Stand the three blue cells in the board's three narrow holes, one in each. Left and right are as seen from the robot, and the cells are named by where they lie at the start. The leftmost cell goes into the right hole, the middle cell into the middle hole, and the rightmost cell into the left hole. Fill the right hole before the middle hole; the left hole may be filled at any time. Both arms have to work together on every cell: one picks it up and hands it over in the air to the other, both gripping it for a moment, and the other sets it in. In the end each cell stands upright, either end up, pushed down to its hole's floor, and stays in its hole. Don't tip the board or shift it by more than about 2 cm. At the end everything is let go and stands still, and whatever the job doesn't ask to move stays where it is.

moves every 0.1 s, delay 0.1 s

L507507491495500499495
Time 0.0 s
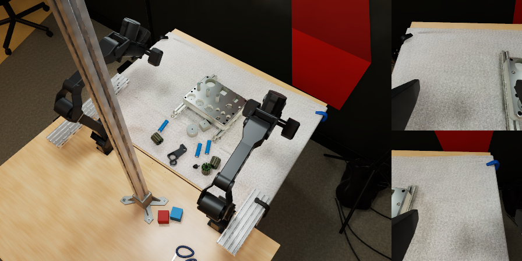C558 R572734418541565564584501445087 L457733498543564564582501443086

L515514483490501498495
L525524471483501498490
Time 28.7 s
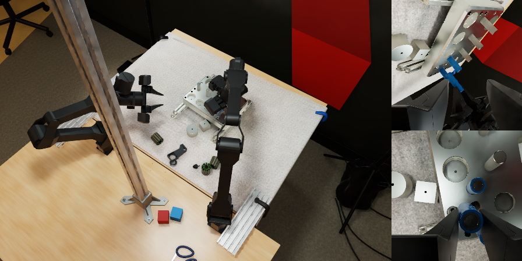C558 R528770457479595525577500564015 L468761456582548531506438578034

R505511507
R501504503
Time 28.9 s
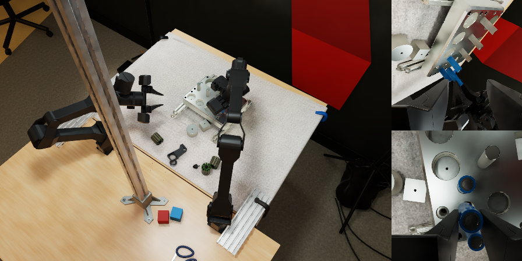C558 R530773459479595524577501564015 L468761456582548531506438578034

hold
hold
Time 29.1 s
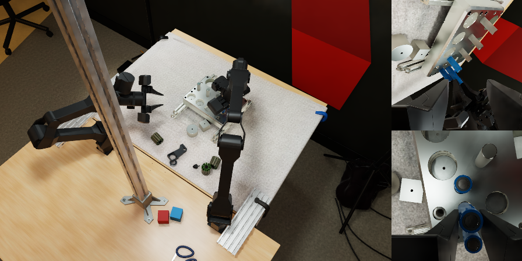C558 R530774459479595524577501564015 L468761456582548531506438578034

hold
hold
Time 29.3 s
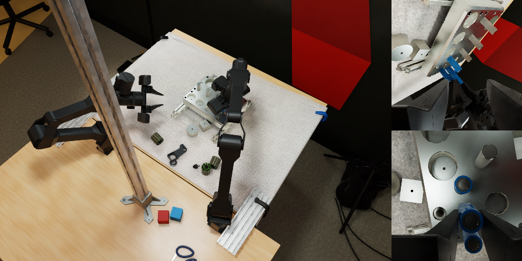C558 R530774459479595524577501564015 L468761456582548531506438578034

R501505500
R502509500
R502510500
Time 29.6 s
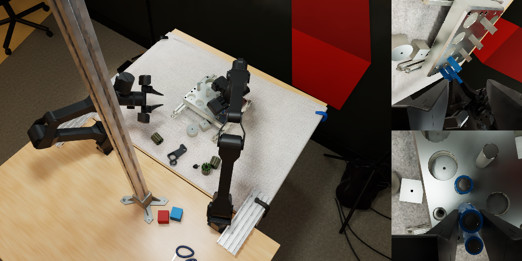C558 R530775459479595524577501564015 L468761456582548531506438578034

R501508500
R500507500
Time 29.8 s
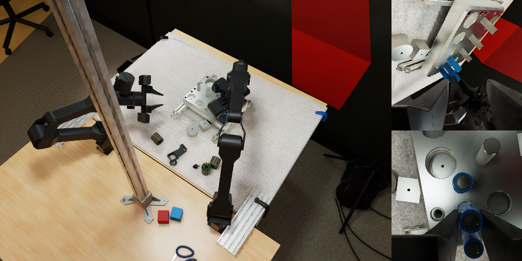C558 R531777459479595524577501564015 L468761456582548531506438578034

R500507500
R500504500
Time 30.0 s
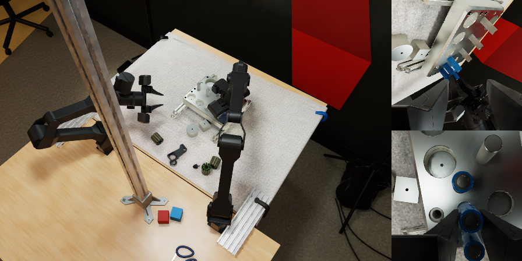C558 R531778459479595524577501564015 L468761456582548531506438578034

hold
hold
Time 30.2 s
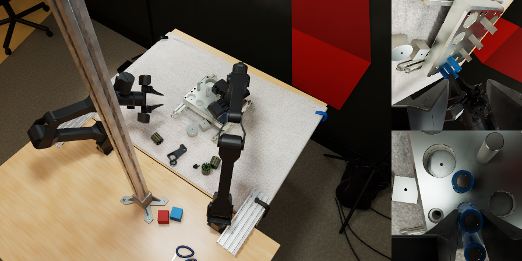C558 R531779459479595524577501564015 L468761456582548531506438578034

hold
R500503499
R500506499
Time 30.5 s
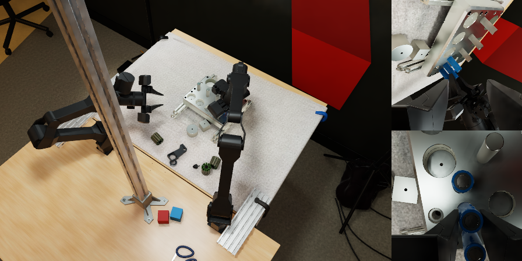C558 R531779459479595524577501564015 L468761456582548531506438578034

R500507500
R499506500
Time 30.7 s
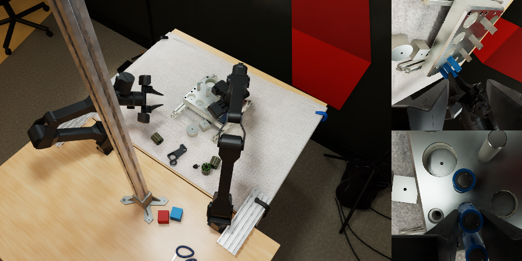C558 R531780459479595524577501564015 L468761456582548531506438578034

R499503500500500500514
R500501500500500500514
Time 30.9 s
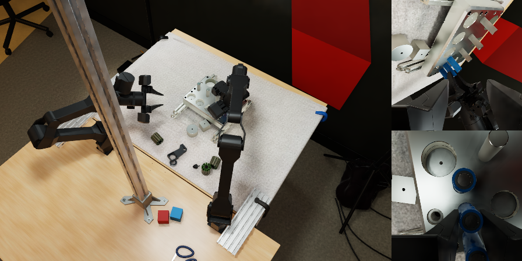C558 R531781459479595524577501564015 L468761456582548531506438578034

R500501499500500500514
hold
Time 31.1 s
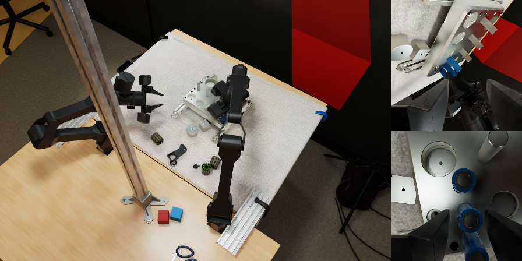C558 R531781459479595524577501564030 L468761456582548531506438578034

R499488500
R500474500
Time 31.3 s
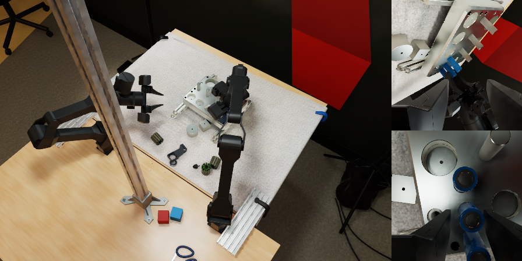C558 R531781459479595524577501564029 L468761456582548531506438578034

R504462494
R508459486
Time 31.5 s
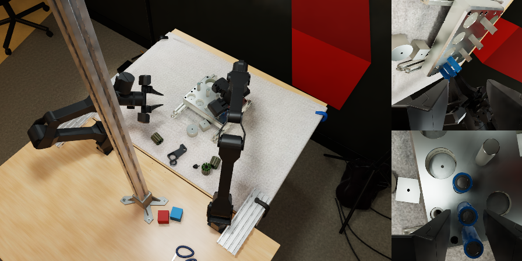C558 R531775459479595524577501564029 L468761456582548531506438578034

R510466486
R508476487
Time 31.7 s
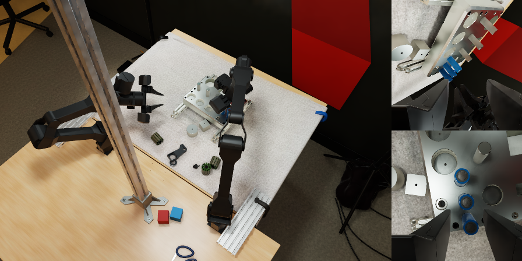C558 R533767456479595524577501564029 L468761456582548531506438578034

R504490492
R501497497
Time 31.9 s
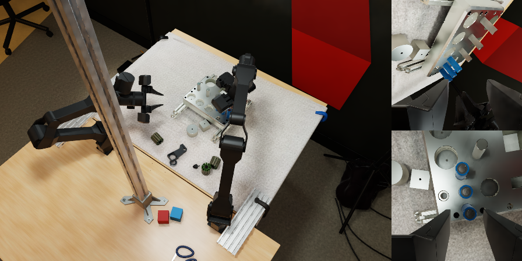C558 R534763454479595524577501564029 L468761456582548531506438578034

hold
hold
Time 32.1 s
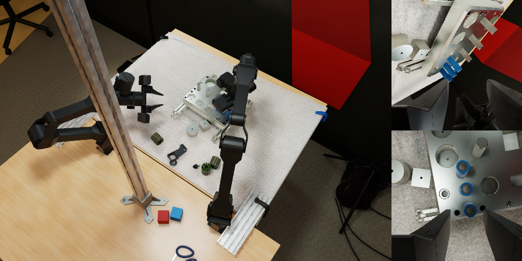C558 R534762454479595524577501564029 L468761456582548531506438578034

hold
hold
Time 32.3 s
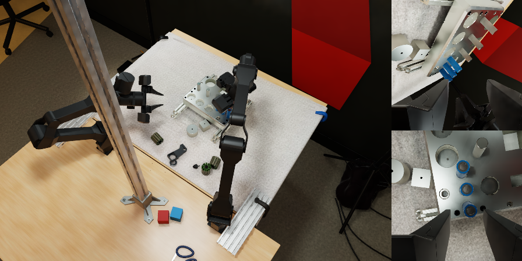C558 R534762454479595524577501564029 L468761456582548531506438578034

hold
hold
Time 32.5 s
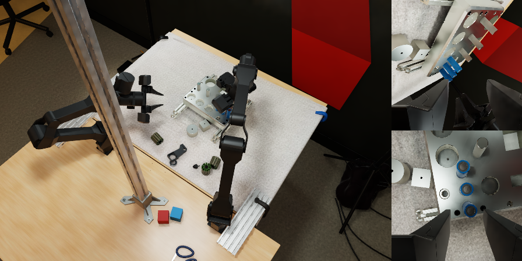C558 R534762454479595524577501564029 L468761456582548531506438578034

hold
hold
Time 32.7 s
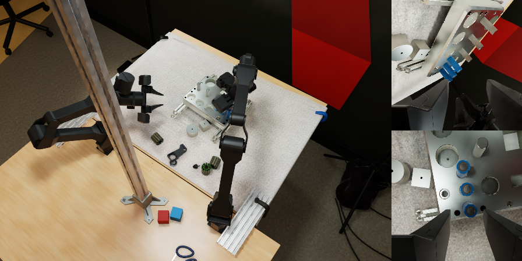C558 R534762454479595524577501564029 L468761456582548531506438578034

hold
hold
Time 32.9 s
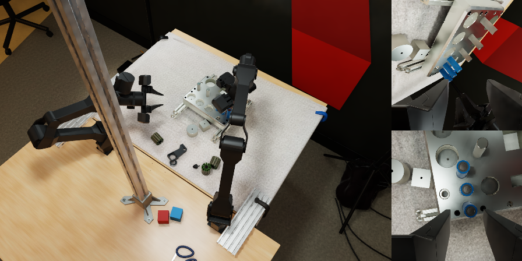C558 R534762454479595524577501564029 L468761456582548531506438578034

hold
hold
